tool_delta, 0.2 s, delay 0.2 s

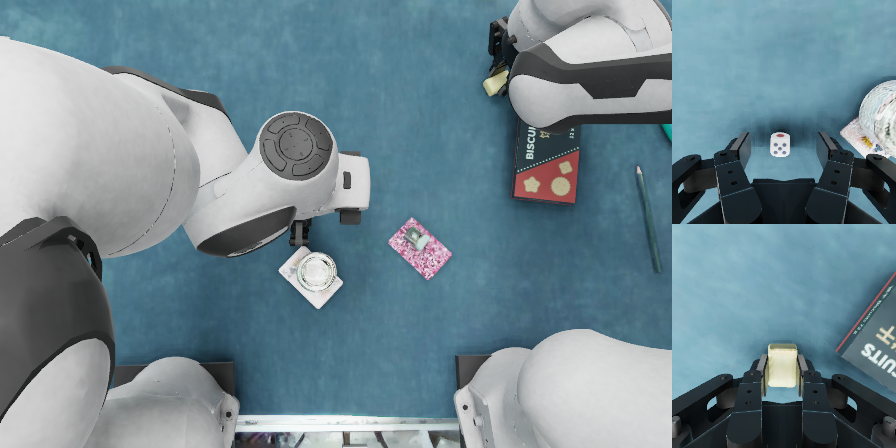R 281 842 366, -1 100 0, 44 0 -90, 24. L -37 843 158, -3 100 0, 0 0 -100, 58. Camera 868, 2 99 16, 100 -2 0

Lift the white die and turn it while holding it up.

R500500500500500500476 L496496495499503504499
